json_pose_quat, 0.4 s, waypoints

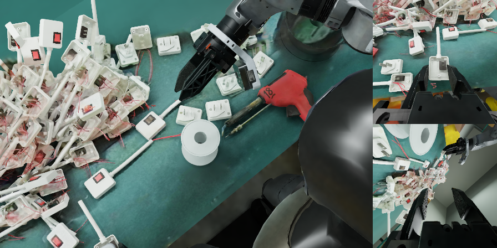R 287 5 150, -11 91 -40, -60 27 76, 46. L 172 247 39, 74 -7 -67, -10 -99 -1, 35. Camera 63 165 770, 27 -20 -94, -62 -78 -1
{"right": {"position": [0.287, 0.005, 0.150], "rotation": [0.130, -0.291, 0.785, 0.531], "gripper": 0.046}, "left": {"position": [0.172, 0.247, 0.039], "rotation": [0.017, 0.912, -0.048, 0.407], "gripper": 0.035}}

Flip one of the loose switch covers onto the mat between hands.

{"right": {"position": [0.289, 0.005, 0.152], "rotation": [0.132, -0.290, 0.784, 0.532]}, "left": {"position": [0.171, 0.246, 0.032], "rotation": [0.012, 0.916, -0.035, 0.399], "gripper": 0.030}}
